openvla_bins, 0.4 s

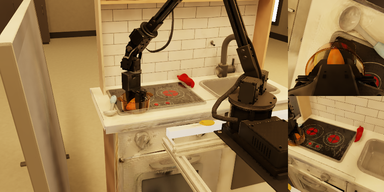R -25 20 832, 1 92 40, -63 -31 71, 28. Camera 442, 1 -92 -40

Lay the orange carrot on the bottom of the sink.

129 98 116 128 128 128 86
